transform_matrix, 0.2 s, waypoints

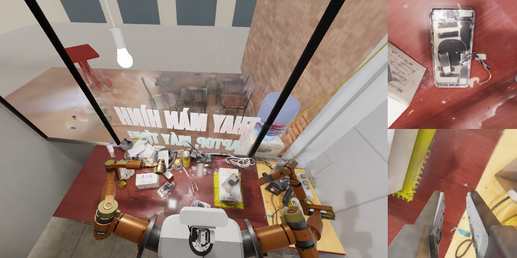R 357 -471 252, 16 6 -99, 34 -94 0, 14. L 387 268 144, -1 0 -100, -63 -78 1, 84. Camera -105 32 1312, 67 3 -74, 5 -100 1
right matrix: 0.928 0.337 0.157 0.357 0.332 -0.941 0.059 -0.471 0.168 -0.003 -0.986 0.252; gripper: 0.014
left matrix: 0.778 -0.628 -0.005 0.387 -0.628 -0.778 -0.003 0.268 -0.002 0.006 -1.000 0.144; gripper: 0.084

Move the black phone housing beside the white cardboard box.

done
